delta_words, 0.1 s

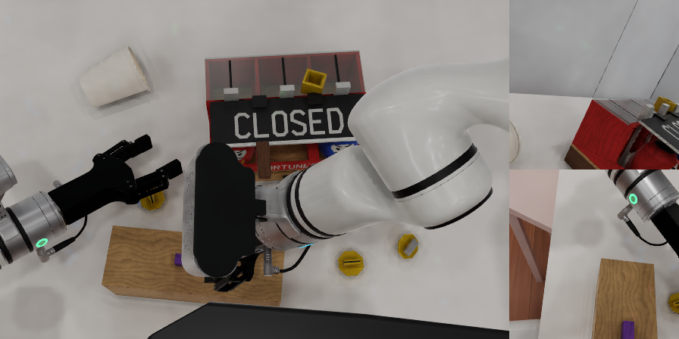R -42 617 150, -45 89 5, -2 -6 100, 64. L -125 671 276, 77 25 59, 63 -41 -66, 64. Camera 764, 0 93 36, 100 0 0

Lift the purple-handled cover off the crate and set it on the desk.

R down 13 near 5 tipnear 2 cw 5 tipright 2
